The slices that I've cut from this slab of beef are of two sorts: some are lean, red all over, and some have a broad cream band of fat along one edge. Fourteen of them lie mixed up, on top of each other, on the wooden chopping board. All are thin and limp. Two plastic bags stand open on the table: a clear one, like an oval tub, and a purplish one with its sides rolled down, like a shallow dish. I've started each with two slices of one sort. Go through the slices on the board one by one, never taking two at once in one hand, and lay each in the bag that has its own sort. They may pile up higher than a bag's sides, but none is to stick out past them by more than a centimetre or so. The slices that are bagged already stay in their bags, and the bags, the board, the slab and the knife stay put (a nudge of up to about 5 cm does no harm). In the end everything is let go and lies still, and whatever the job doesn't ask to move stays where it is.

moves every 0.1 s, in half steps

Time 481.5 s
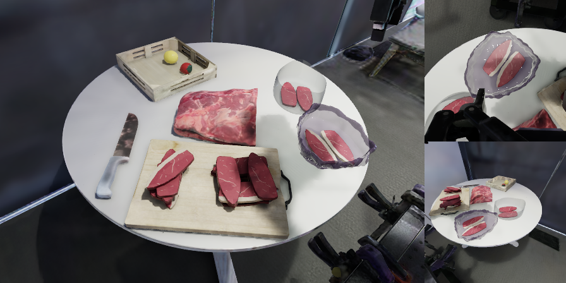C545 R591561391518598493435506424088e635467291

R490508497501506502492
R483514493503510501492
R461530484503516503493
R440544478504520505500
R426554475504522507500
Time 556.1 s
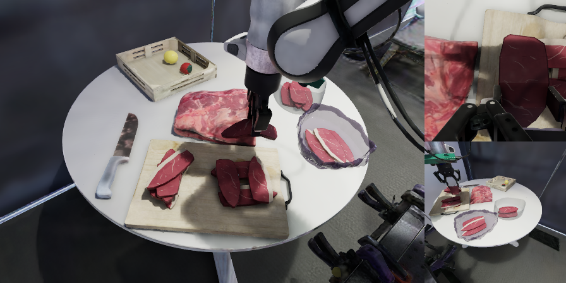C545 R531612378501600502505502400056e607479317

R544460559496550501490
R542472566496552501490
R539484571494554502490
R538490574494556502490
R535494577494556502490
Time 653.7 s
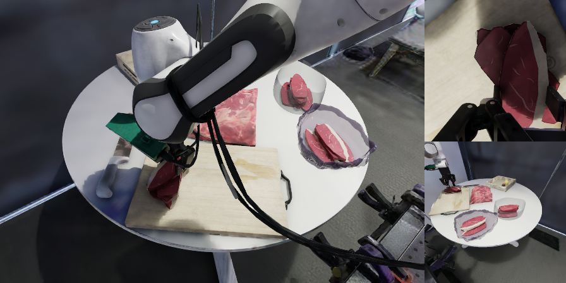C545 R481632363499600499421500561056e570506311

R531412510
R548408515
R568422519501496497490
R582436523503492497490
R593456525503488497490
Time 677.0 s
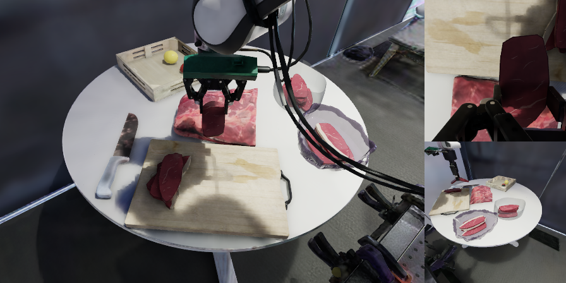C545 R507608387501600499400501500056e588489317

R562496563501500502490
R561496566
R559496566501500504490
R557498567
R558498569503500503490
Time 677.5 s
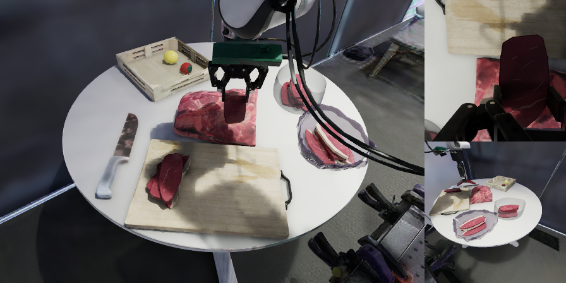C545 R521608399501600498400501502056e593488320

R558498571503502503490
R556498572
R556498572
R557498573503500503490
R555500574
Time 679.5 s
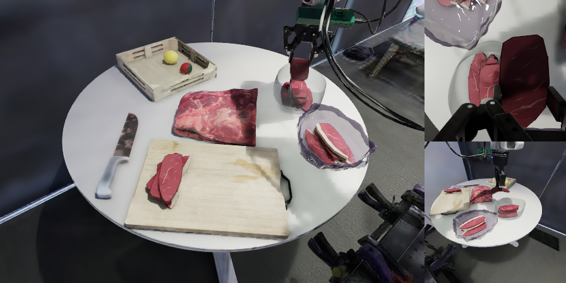C545 R573607448499600500401499510056e606495340

R551538586
R548552583
R542560579
R528578564
R516590552
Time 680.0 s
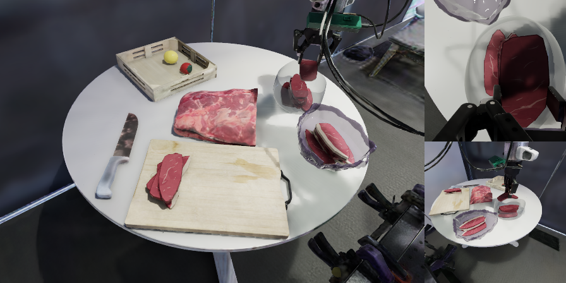C545 R584615458499600499401499511056e607503348

R504594543
R495574540
R490566537
R487558536
R488554534
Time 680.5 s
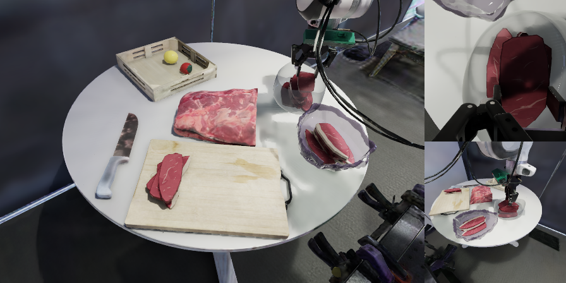C545 R586627459500600497401501511056e607510352

R490550531
R490546531
R489540529
R489536529
R489534529
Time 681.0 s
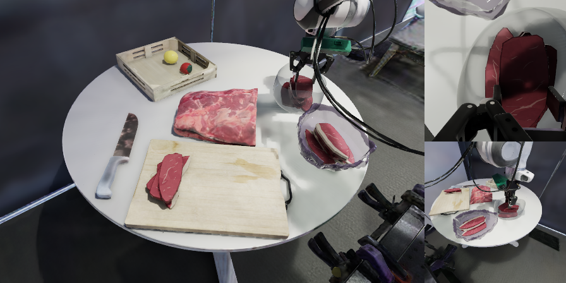C545 R586632459500600497401501511056e606513354

R489534529
R491534529
R490530527
R490524527
R490520527
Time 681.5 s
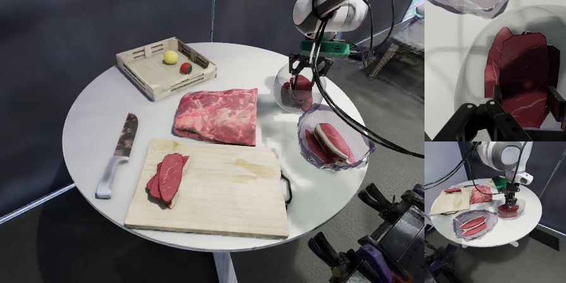C545 R586635459501600497401501511056e606515355

R490516527
R490516527
R490516527
R491516524
R493512517
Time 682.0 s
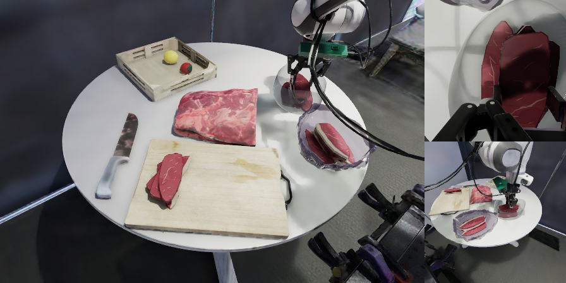C545 R585637462500600499400500510056e606517356

R495506510
R496500506
R498496501
R499496498
R501496496
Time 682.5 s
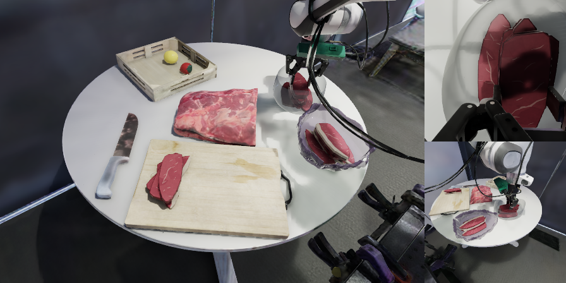C545 R584637463500600500400500509056e606519356

R501498496
R502498495
R502498495
R502498495
R502498495
R502498495
R502498495
R502498495
R501498496
R501498496
R501498496
R501498496
R501498496497500499524
R501498496497500499524
R501498496497500499524
R501498496497500499516
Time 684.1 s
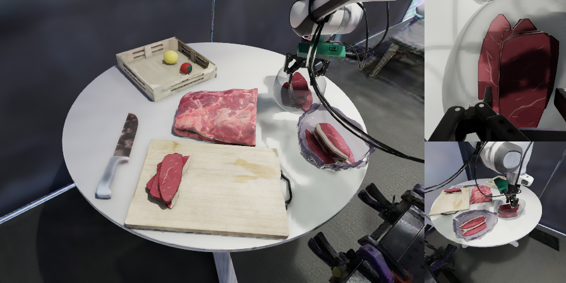C545 R584637463500600499400500509077e606519356

R501498496499500498506
R501498497
hold
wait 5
R502488499
R503476501
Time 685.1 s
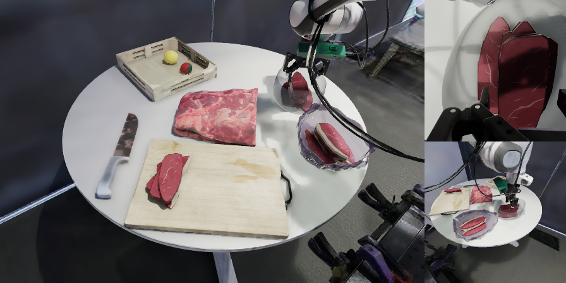C545 R584637463500600499400500509079e606518356

R499450496
R495428491
R485416480
R477414470
R466428457
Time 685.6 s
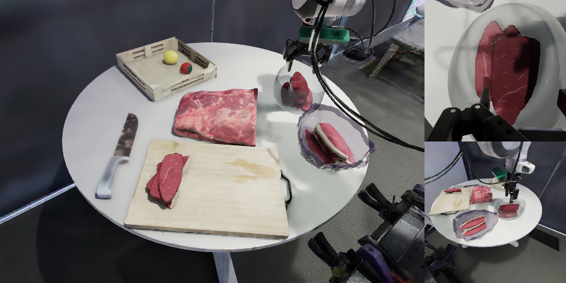C545 R580624461499600499400499508079e605511352

R458442445
R451462437
R447474434
R445486432
R444494437
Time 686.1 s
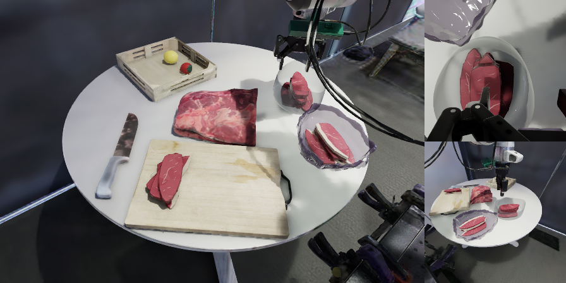C545 R570617450500600497400500508079e603502345

R444498441504502499500
R443500446
R441500446506500500500
R439500447506500500500
R437498448506500500500
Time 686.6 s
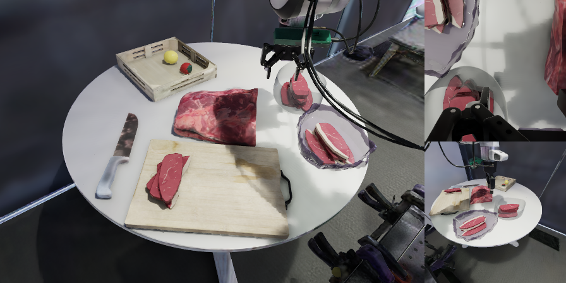C545 R557617435501600496400501506079e599497338

R436498448507500502500
R434496451509500501500
R434498451509502501500
R434498451507502502500
R434498451507502502500
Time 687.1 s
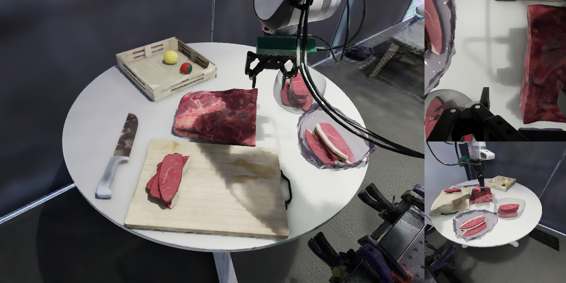C545 R545617423501600496400501504079e595494332

R434498451507500502500
R432496451507500502500
R431496452507500502500
R431498454507502502500
R431498454507502502500
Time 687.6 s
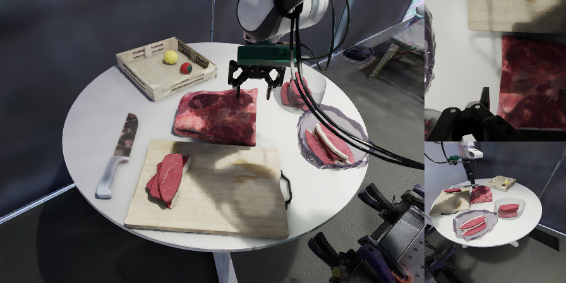C545 R532617410502600495400502502079e592492327

R431498454508502504500
R429498455508500504500
R429498455508500504500
R429498455507500502500
R427498455507502502500
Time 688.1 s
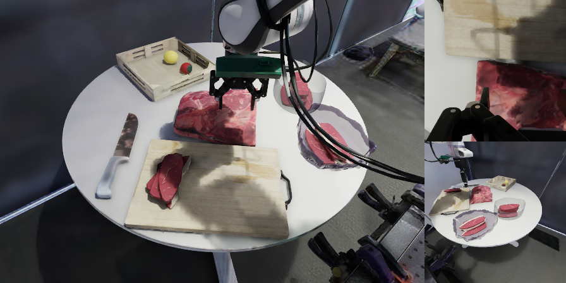C545 R520617398502600496400502500079e589491322

R427498453508502504500
R425498454508502504500
R424498457508502504500
R424498457506502504500
R420498458506500504500
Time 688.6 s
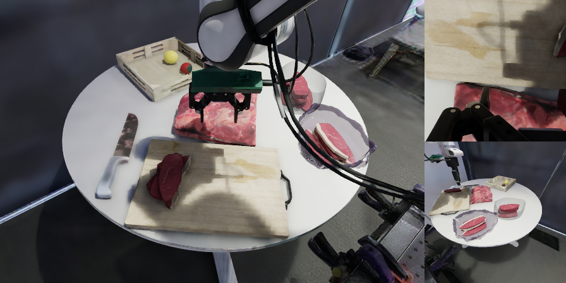C545 R508617384502600496400502498079e586491317

R419498460506500504500
R415500462508500504500
R415504462505502502500
R412510460505502502500
R413516462
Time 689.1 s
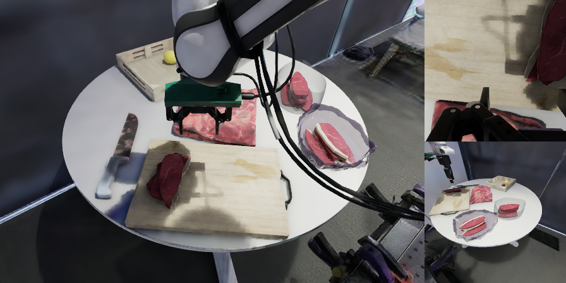C545 R496615372501600497400500496079e583492313

R432518481
R436522486
R440522491
R440522491
R447520495
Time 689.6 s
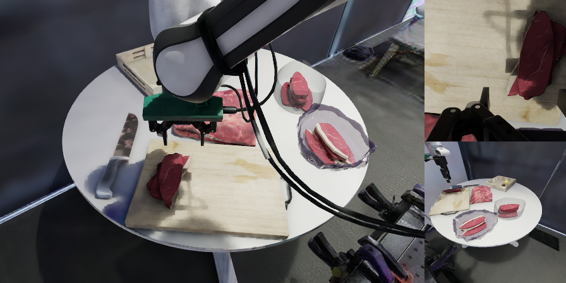C545 R488617365500600498400500496079e580494312

R453524499
R461526503
R463528504
R464526506
R464526506
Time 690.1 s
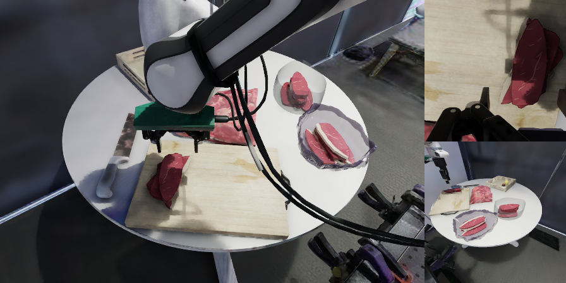C545 R486620362501600498400501496079e577497311

R462524507
R462526507
R465524508
R467520509
R470516512
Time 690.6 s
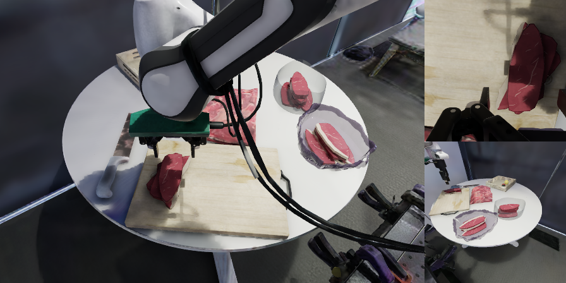C545 R484622361501600497400501496079e576498311

R471512514
R474512515
R474512515
R477512514
R481508511
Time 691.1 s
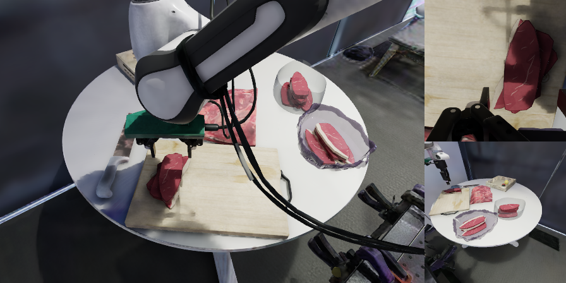C545 R482623362501600499400501497079e574500311

R488504508
R493498504
R499496503
R502496499
R504496499
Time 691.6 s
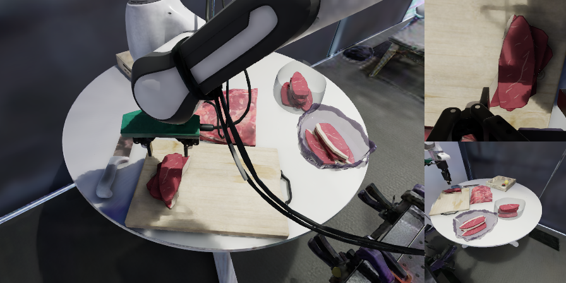C545 R480624363500600499400500498079e574502312

R505498496
R505498496
R505498496
R506498498
R506498498
R506498498
R506498498
R506498498
R506498498
R506498498
R506496498
R504496499
R502496499
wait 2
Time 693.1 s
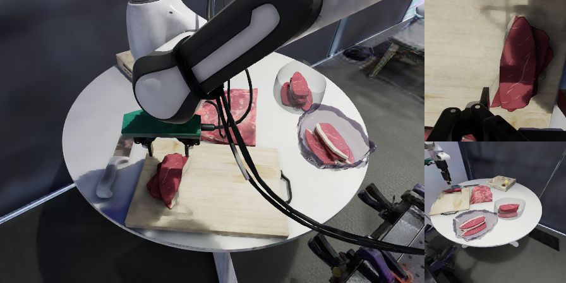C545 R480623363500600499400500498079e574501312

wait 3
R499522496
R499542492
R498542494
R490552497503502501500
R484556501
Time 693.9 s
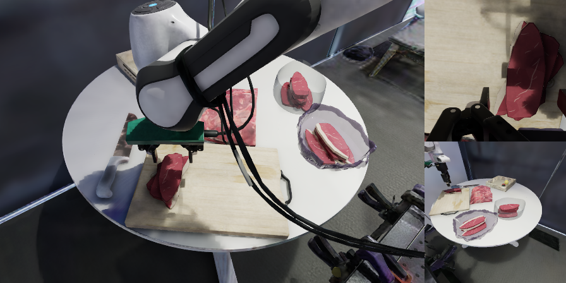C545 R483627361502600498400502498079e573502312

R482558502504504505500
R480548503504504505500
R480542503504504505500
R478536503504504505500
R478536503502504506500
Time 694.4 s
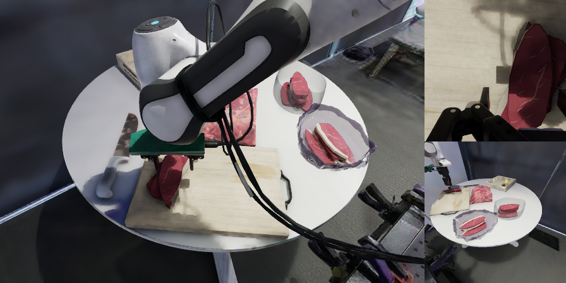C545 R483633361503600498400503498079e572505313

R478536503502504506500
R476536504502504506500
R476538504502504506500
R477534506502504506500
R475528507502504506500
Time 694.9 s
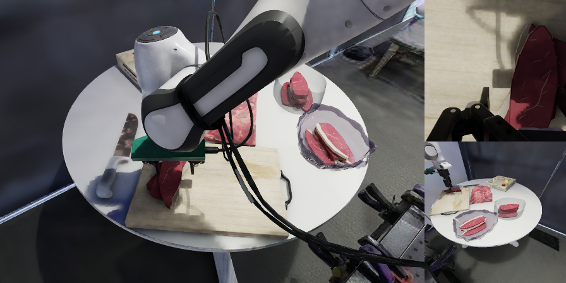C545 R484637360503600498400503498079e571506313

R475524507502504506500
R473518507502504506500
R473518507502504506500
R473516507502504506500
R473516507502504506500
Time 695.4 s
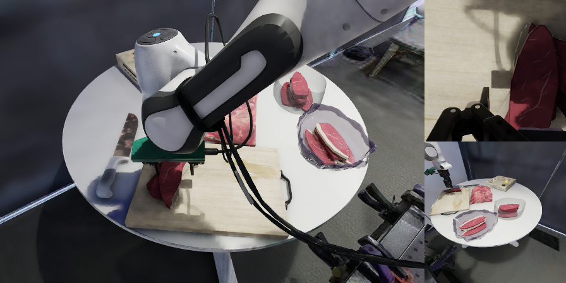C545 R483638360502600498400502498079e570507313

R475516507502504506500
R482514504
R488508502
R493502498
R497496497
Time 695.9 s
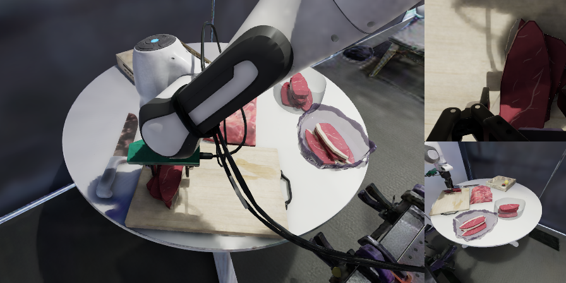C545 R480640361500600499400500499079e569510314

R501496497
R504496499
R506498500
R506498500
R506498500
R506498500
R506498500
R506498500
R506498498
R504498499
R503498497
R503498497
R503498497
